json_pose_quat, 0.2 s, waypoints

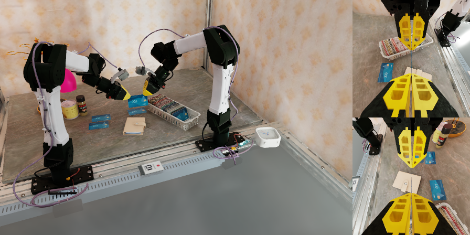R 261 -68 144, -3 70 -71, 99 -6 -10, 0. L 266 10 141, -12 -82 -57, -99 7 11, 1. Camera -795 183 694, 79 -29 -53, -35 -94 0
{"right": {"position": [0.261, -0.068, 0.144], "rotation": [0.294, -0.685, -0.621, -0.243], "gripper": 0.000}, "left": {"position": [0.266, 0.010, 0.141], "rotation": [0.371, 0.622, -0.629, 0.281], "gripper": 0.001}}

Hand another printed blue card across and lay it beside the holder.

{"right": {"rotation": [0.293, -0.684, -0.622, -0.244]}, "left": {"rotation": [0.370, 0.622, -0.630, 0.281], "gripper": 0.022}}
